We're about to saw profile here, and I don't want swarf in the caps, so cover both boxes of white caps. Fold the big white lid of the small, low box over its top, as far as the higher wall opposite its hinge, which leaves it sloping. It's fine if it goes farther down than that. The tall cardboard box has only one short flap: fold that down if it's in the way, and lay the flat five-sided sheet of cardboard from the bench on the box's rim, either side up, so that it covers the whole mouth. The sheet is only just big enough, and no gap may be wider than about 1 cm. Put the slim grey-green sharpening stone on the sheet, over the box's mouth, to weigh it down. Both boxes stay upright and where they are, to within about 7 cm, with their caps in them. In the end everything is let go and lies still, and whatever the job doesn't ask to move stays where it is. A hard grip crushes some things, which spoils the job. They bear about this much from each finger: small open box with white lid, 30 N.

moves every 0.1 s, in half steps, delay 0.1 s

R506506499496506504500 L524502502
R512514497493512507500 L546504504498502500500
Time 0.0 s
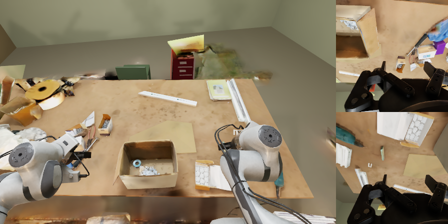C546 R575683369498589545401503490088e570636221 L393681355496588548400499494088e418638207

R525526494487524515491 L594506509494504499489
R537536491480534522491 L631508512492504497489
R547544490473544528486 L667510513490504497483
R553548491469550531493 L686512513488504497492
R557548491467554535487 L696512514486504497485
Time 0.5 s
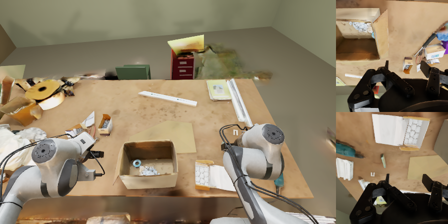C546 R579689368495593537400493506074e569633224 L411683357497589546400498497071e417636208

R557550493465556535492 L697508516486504497492
R557550493465556535486 L699506520484504497483
R557548495465556535493 L701506522484504497488
R555548495464556537487 L703506525482504496483
R555548495464558537493 L704508527482504496491
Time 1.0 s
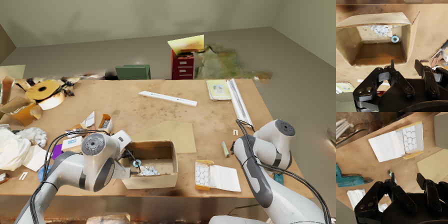C546 R589700366485596522412477541056e566623236 L446686359498592540400497502051e416629217

R555548493464558537485 L708508527482504494483
R557548493465556535490 L710510527482504494491
R557548495465556535485 L710508527482504494483
R555548495464556537492 L712508529482504494492
R555550495464556537486 L708508531482504496484
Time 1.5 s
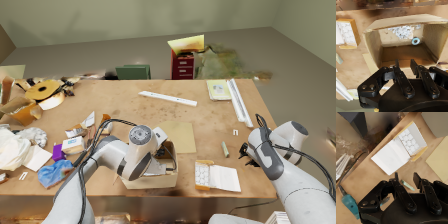C546 R598710363470595511437472572037e569616252 L482689361500594533400497507029e422617236

R557552495464556537493 L704506535484504499492
R556556497464556537487 L700516536482502498485
R556560497462556537492 L698524536482502498492
R556566497462556537486 L680558535482502496488
R556572497462556537492 L666588533482502494494
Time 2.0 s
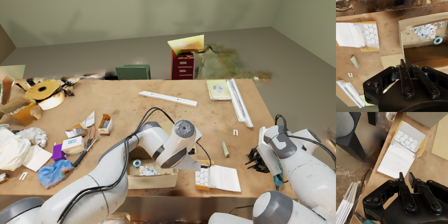C546 R607721361452587506471478593017e575611270 L517693364500596528401497512007e429612265

R558586499463556535487 L626628530482500494493
R558600499465554535493 L594654523484498495500
R548620500469544529492 L563672518489496493500
R540638502476534524500 L541676514495496493500
R526640502482520516500 L523668510499498494500
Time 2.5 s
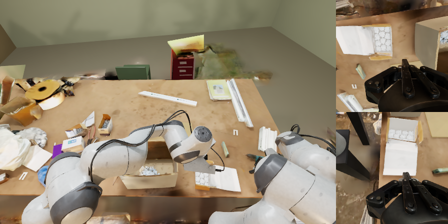C546 R616739360437578509506494600002e584613294 L534718367501598520401498514000e433619298

R520636506491510509500 L511660507
R517612508 L508626505
R513586509 L508596505
R513550511 L510550505504496496500
R513522511 L510518505506496497500
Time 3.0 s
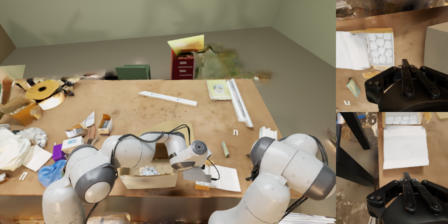C546 R617761359434574507513502599001e591621314 L534746367502598517401499514000e437627312

R513504511 L509498507506498497500
R511496511506502499500 L509488507506498497500
R507494509506502499500 L507488509506498497500
R505496507 L505488509506498497500
R502496504 L503490508506498499500
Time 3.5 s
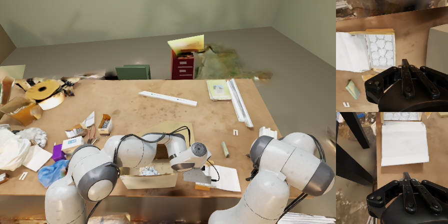C546 R618763360434575507513501599001e593623317 L535748367503598517401500514000e438628313

R498496502 L501490506
R498496502 L500492502
R496496500 L498494502
R496496500
R498496500
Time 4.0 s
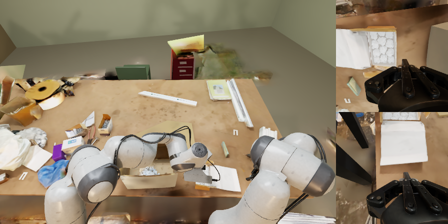C546 R619763361434575508513500599001e593623317 L536747368503598520401500513000e438628313

R498498498 L496504498
R496498498 L498504498
R496500496 L498504496
R496500496 L498504496
R498500496 L498504496
L498502498
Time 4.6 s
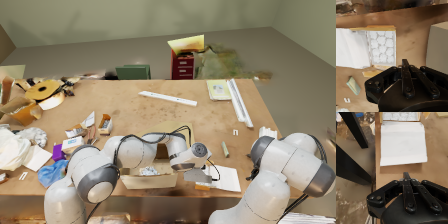C546 R618763361434575509513500599001e593623316 L535747368503598520401500513000e438628312

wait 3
R494522501 L500518500
R486542501 L500536498
R474562504 L500556500
R463578505 L504572498
R453570506 L508578499
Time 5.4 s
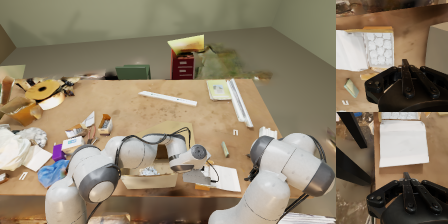C546 R616766361435575510514499599001e592623317 L534750368502598521401499513000e439629313

R445554507 L512580499
R443534509 L520562500
R441518511 L528544501
R457494508 L528522503
R471474505 L526510506
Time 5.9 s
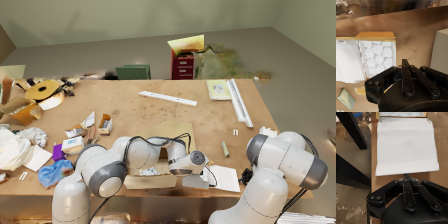C546 R606773362434575509513501599001e591625320 L534762367502598520401499513000e442633317

R484448505 L521504510
R490430503 L519504510
R486410499 L519504510
R478396498 L517506510
R460382496 L515506507
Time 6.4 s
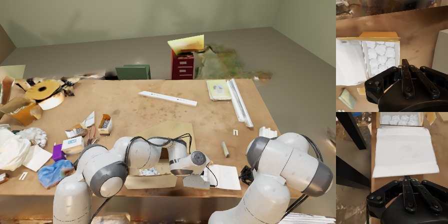C546 R604765363435575510513498599001e588620313 L535762367502598520401499513000e443634317

R446374497496498504500 L512508505
R426376497496498504500 L508506503
R412380498496498504500 L504504500
R402400497
R398418497
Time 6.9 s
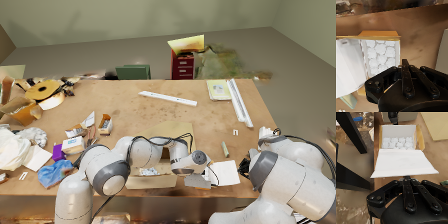C546 R596745366435575510513498599001e581613295 L537763368503598520401500513000e444635319

R400440497494500503500 L494452499
R404458495494500501500 L494408499
R408474498494500501500 L490350497
R411484502 L478306494
R411496508 L467280493499502506500
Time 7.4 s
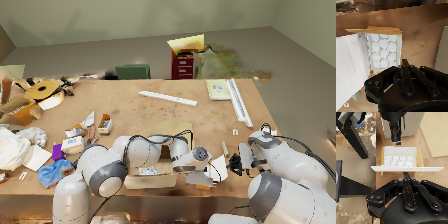C546 R579736366434575508511499599001e576610280 L540753369505598520401503511000e442632315

R411506510 L457276490501502508500
R413516512 L449282489499506508500
R415524512 L447292491499508510500
R419534511 L419318509495518510500
R421540511 L395340527495528510500
